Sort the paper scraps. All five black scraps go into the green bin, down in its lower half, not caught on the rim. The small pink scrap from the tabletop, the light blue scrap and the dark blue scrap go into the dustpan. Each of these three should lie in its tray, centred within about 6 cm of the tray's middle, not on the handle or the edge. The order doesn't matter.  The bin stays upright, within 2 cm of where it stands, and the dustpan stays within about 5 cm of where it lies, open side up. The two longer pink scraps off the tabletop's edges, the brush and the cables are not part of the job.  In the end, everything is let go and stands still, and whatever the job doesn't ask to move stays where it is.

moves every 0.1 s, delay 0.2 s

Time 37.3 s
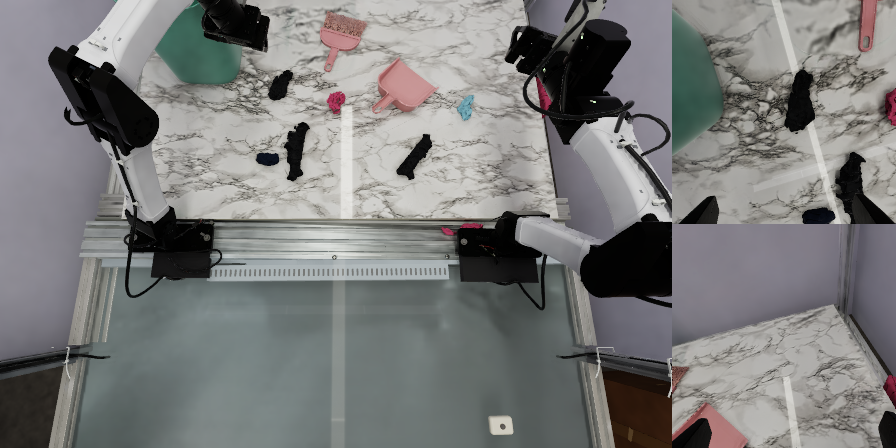C577 R601637382506532594597522487094 L454658392508596526596499472078

L514539507499501502500
L512535505
L511531504499501501500
L510524504
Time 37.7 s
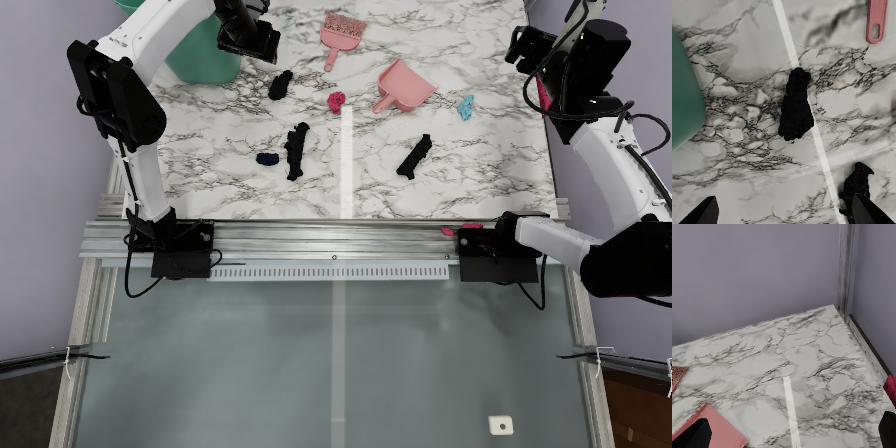C577 R601637382506532594597522487094 L457669393507597523595500470078

L510521504501500500500
L510522503500501501500
L509520502
L508518501
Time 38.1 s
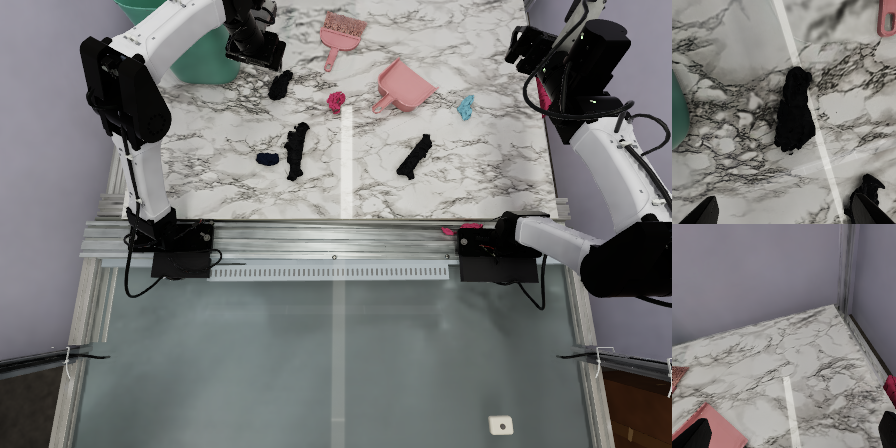C577 R601637382506532594597522487094 L458674394507597522595500469078

L506515500
L506513500500500501500
L507514500
L506515500
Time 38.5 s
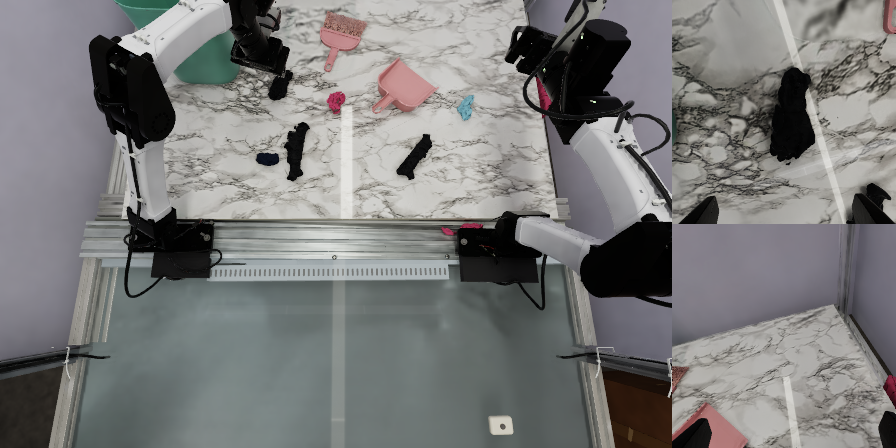C577 R601637382506532594597522487094 L459678394507597522595500469078

L506512499
L504509499
L504506499
L503506499
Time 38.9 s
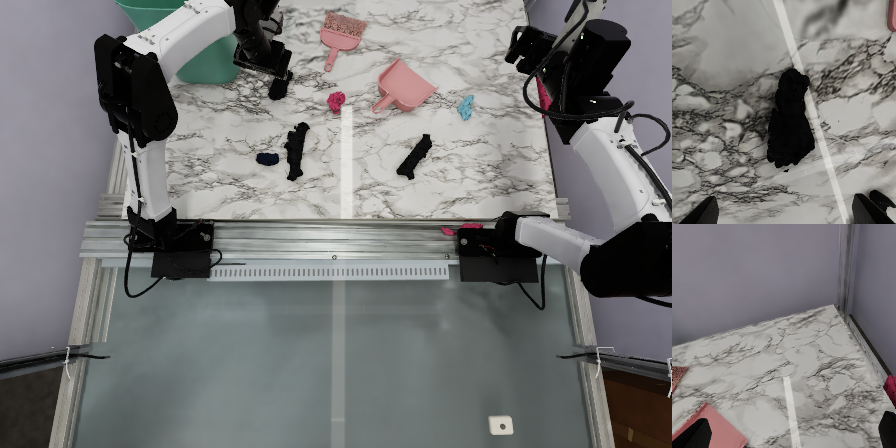C577 R601637382506532594597522487094 L460680394507597521595501468078

L503505498
L503505498
L503505498
L502504499
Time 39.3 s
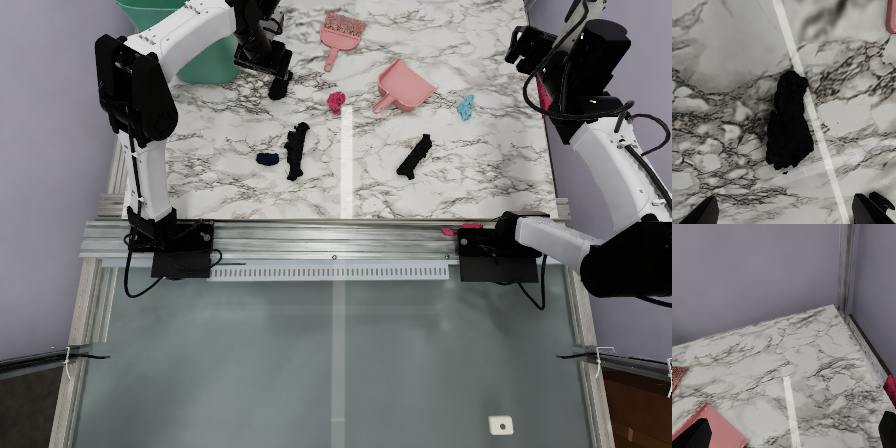C577 R601637382506532594597522487094 L461681394507597522595500468078

L500502500
hold
L498499501
L498499501
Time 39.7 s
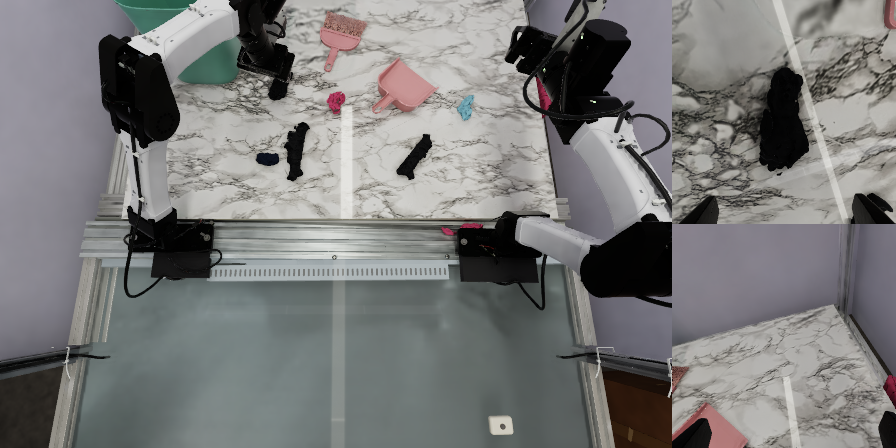C577 R601637382506532594597522487094 L462682393507598521595500469078

L498499501
hold
L499512504
L501525508500498501500
L502538511499497500500
L503545514499496500500
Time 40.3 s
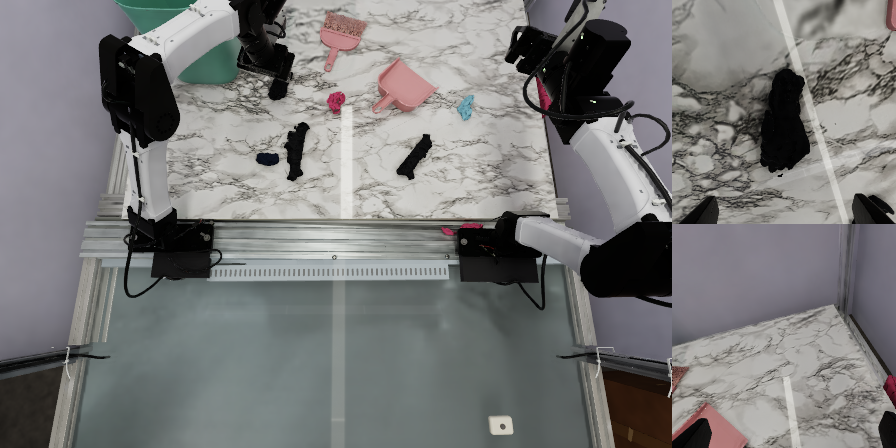C577 R601637382506532594597522487094 L462684394506597522595501469078

L502539512500497500500
L502530512502498499500
L502517511503498498500
L502511510503499498500
